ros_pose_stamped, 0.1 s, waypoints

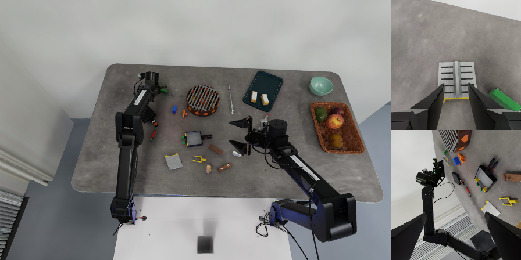R 307 -114 192, 46 81 -36, -49 -11 -86, 87. L 652 287 40, 66 24 -72, 33 -94 -1, 31. Camera -126 47 979, 49 -1 -87, 1 -100 2
right_pose: {position: {x: 0.3070, y: -0.1137, z: 0.1923}, orientation: {x: -0.743, y: 0.357, z: -0.036, w: 0.564}}
right_gripper: {position: 0.0869}
left_pose: {position: {x: 0.6515, y: 0.2873, z: 0.0397}, orientation: {x: -0.914, y: -0.152, z: -0.370, w: 0.070}}
left_gripper: {position: 0.0315}

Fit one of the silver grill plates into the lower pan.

right_pose: {position: {x: 0.3071, y: -0.1142, z: 0.1923}, orientation: {x: -0.745, y: 0.358, z: -0.036, w: 0.561}}
right_gripper: {position: 0.0876}
left_pose: {position: {x: 0.6527, y: 0.2900, z: 0.0367}, orientation: {x: -0.912, y: -0.157, z: -0.372, w: 0.075}}
left_gripper: {position: 0.0312}
